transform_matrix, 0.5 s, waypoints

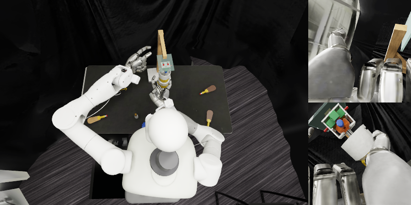R 497 27 357, 85 -22 47, -25 -97 0, 91, tips -55 -50 201, -53 -156 200, -17 -80 100, 3 -81 93, 21 -87 83. L 564 105 515, 29 -91 30, 81 7 -59, 92, tips -49 53 200, -50 162 198, -13 80 100, 8 81 93, 26 87 83. Camera 1 43 1275, 35 2 -94, 9 -100 1
right matrix: -0.459 -0.252 0.852 0.497 0.121 -0.968 -0.221 0.027 0.880 0.002 0.475 0.357; gripper: 0.091; thumb: -0.055 -0.050 0.201; index: -0.053 -0.156 0.200; middle: -0.017 -0.080 0.100; ring: 0.003 -0.081 0.093; little: 0.021 -0.087 0.083
left matrix: -0.512 0.807 0.294 0.564 -0.412 0.070 -0.909 0.105 -0.754 -0.586 0.296 0.515; gripper: 0.092; thumb: -0.049 0.053 0.200; index: -0.050 0.162 0.198; middle: -0.013 0.080 0.100; ring: 0.008 0.081 0.093; little: 0.026 0.087 0.083

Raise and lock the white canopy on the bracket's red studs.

right matrix: -0.478 -0.314 0.820 0.499 0.151 -0.949 -0.276 0.030 0.865 -0.008 0.502 0.349; gripper: 0.094
left matrix: -0.512 0.807 0.295 0.564 -0.412 0.070 -0.909 0.105 -0.754 -0.587 0.296 0.515; gripper: 0.094; thumb: -0.049 0.054 0.200
